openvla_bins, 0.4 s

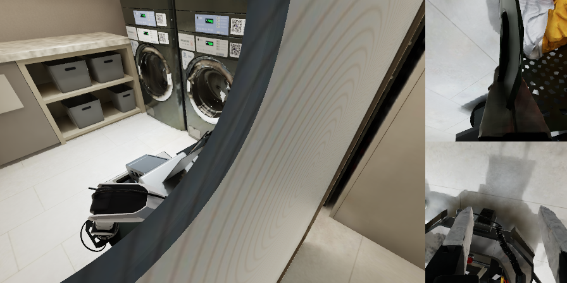R -18 370 722, 33 77 55, -56 63 -54, 60. L 201 39 1395, 3 86 51, 17 50 -85, 3. Camera 1182, 0 -81 -59

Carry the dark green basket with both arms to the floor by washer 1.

127 128 129 127 127 129 152 127 128 134 124 127 126 0
